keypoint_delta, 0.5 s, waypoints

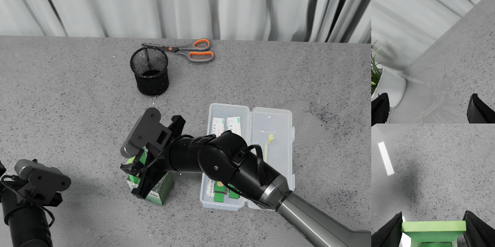R -114 697 286, -73 63 28, 40 6 91, 55. L -334 670 264, -40 23 89, 57 82 5, 74. Camera 859, -2 89 45, 100 2 0

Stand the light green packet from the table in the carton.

R496518494505504511501497502 L500499500502505500498497501
